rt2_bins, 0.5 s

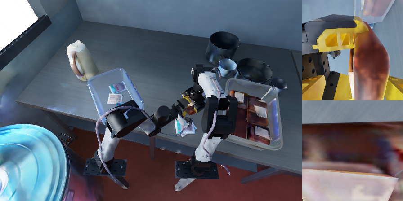R 318 -217 118, -3 5 -100, -83 -55 0, 71. L 300 -191 136, 58 -82 -1, -1 1 -100, 64. Camera -179 -20 890, 56 3 -83, 3 -100 -1

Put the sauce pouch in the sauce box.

0 129 94 155 125 123 143 75 107 158 131 128 128 128 75
